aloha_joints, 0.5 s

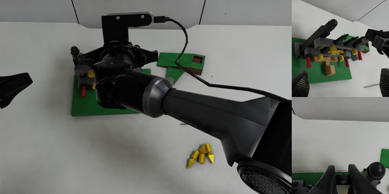R joints 56 119 -90 -61 47 88, 404 49 193, 78 5 -62, 5 -100 -1, 12. L joints 29 62 -25 -80 58 66, 274 237 250, 71 -55 -44, -16 -73 66, 68. Camera 11 -14 700, 47 0 -89, 1 -100 0
[0.500, 1.087, -0.435, -1.405, 1.015, 1.149, 0.68, 0.981, 2.086, -1.573, -1.067, 0.826, 1.544, 0.12]

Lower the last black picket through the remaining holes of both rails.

[0.500, 1.087, -0.435, -1.405, 1.015, 1.149, 0.69, 0.972, 2.113, -1.539, -1.108, 0.791, 1.603, 0.00]
